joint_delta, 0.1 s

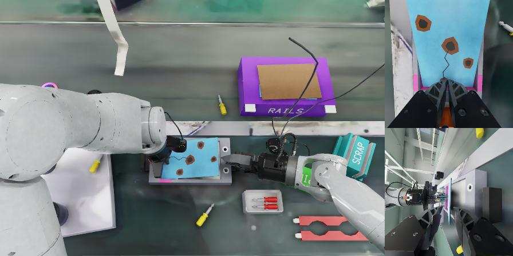R joints -99 -16 68 -116 126 37 12, 318 -100 84, 25 91 -33, 0 -34 -94, 25. L joints 134 88 -109 -113 -99 10 -19, 338 73 36, 0 -14 -99, -100 -1 0, 0. Camera 96 -2 859, 38 0 -92, 1 -100 1

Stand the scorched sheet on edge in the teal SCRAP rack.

R513476492512489514499499 L499500500499500500500500
